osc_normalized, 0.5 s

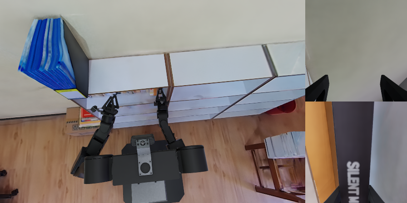R 459 -123 111, 100 -2 0, -2 -100 -1, 27. L 352 153 361, 82 -33 46, -45 12 89, 57. Camera 31 -38 1212, 31 -2 -95, -9 -100 -1

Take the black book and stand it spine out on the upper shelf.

[0.028, 0.003, -0.035, 0.000, 0.000, 0.000, 1.00, 0.000, 0.000, 0.000, 0.000, 0.000, 0.000, -0.12]
